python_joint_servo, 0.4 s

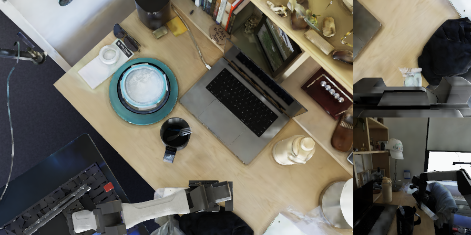R joints -24 124 110 -65 3 12, 386 -173 90, 15 -12 -98, -60 -80 1, 48. Camera 366 -99 1454, 10 13 -99, 80 -60 0
arm.servo_j([-0.421, 2.163, 1.919, -1.139, 0.054, 0.211])
arm.gripper.move(0.048)

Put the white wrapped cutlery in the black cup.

arm.servo_j([-0.412, 1.939, 1.748, -0.981, 0.040, 0.095])
arm.gripper.move(0.006)
